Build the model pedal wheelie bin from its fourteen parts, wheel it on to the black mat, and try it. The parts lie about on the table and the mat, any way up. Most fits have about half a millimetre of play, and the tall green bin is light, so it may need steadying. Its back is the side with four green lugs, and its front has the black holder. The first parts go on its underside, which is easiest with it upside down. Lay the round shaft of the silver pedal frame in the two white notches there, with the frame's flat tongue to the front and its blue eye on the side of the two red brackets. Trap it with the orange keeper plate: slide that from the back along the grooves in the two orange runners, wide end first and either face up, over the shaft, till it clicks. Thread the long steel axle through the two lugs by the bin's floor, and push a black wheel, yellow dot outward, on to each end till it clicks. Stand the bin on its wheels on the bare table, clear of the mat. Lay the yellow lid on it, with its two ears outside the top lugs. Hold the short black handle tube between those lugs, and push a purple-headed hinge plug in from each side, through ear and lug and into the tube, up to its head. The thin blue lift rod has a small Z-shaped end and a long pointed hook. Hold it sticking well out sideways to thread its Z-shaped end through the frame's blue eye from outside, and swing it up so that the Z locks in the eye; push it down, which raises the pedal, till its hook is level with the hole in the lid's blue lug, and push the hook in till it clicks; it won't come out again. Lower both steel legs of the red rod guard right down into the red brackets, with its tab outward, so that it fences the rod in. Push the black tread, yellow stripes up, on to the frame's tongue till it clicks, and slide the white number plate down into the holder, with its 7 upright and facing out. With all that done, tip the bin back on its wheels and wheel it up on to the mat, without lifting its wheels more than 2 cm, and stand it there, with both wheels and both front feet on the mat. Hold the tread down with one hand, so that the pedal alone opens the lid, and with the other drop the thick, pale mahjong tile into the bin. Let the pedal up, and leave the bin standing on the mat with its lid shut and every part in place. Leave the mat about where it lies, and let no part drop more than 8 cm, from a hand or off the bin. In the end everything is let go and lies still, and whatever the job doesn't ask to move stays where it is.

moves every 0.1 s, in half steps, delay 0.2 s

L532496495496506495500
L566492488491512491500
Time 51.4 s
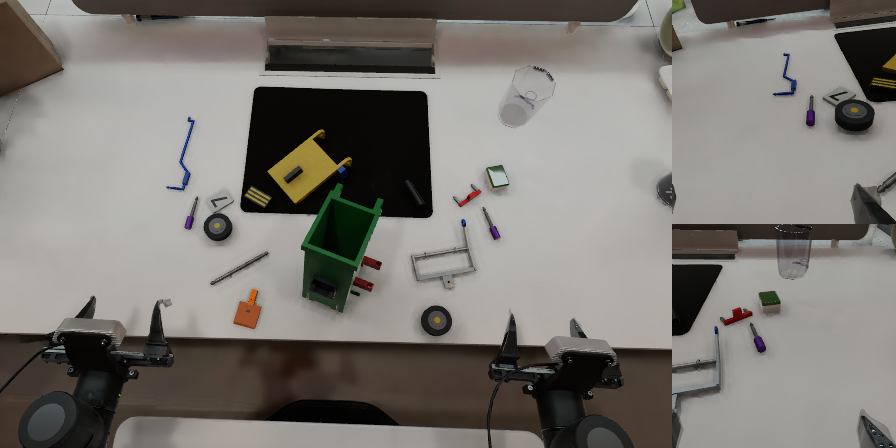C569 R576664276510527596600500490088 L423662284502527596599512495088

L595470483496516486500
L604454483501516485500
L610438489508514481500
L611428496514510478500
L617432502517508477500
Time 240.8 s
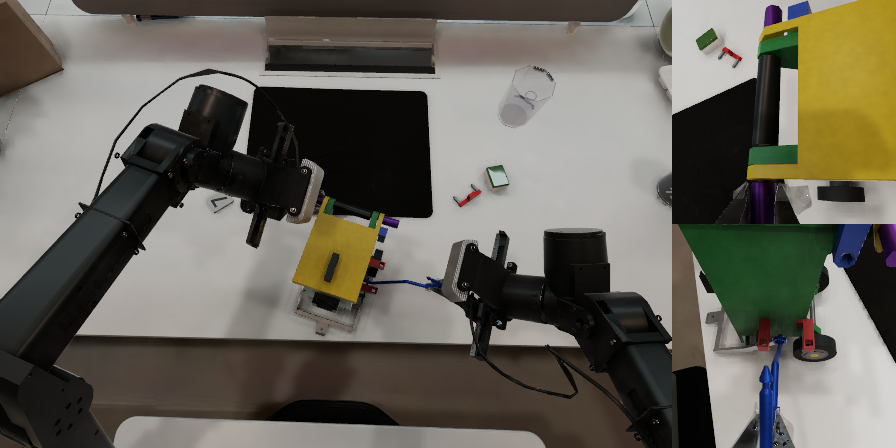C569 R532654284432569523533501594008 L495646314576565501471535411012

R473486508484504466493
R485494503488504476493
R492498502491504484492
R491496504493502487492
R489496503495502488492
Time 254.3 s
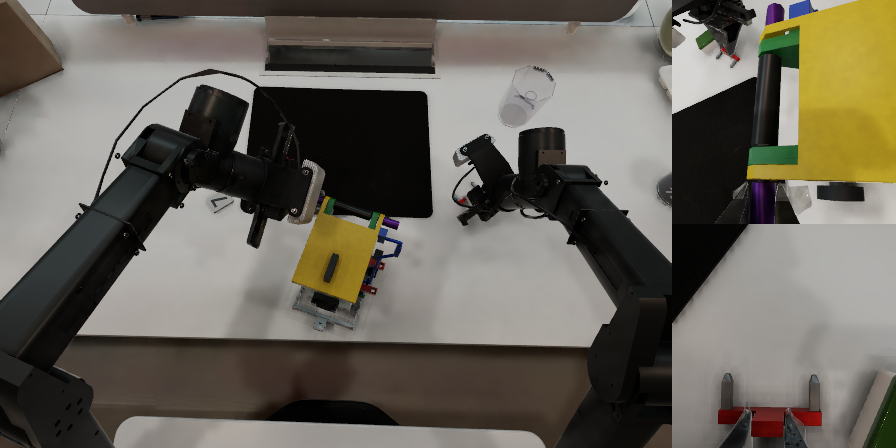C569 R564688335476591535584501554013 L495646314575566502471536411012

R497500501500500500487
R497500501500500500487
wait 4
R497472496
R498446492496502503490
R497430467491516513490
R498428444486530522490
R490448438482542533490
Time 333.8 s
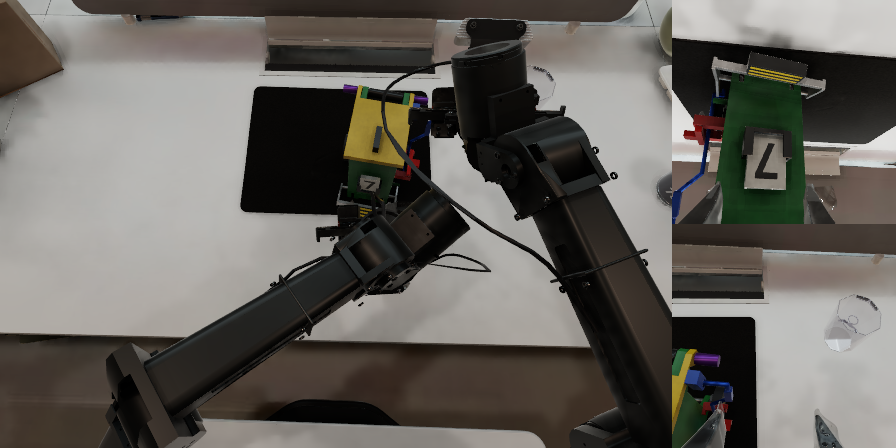C569 R547622342519565574598488486045 L513654316498577564400501495040

done
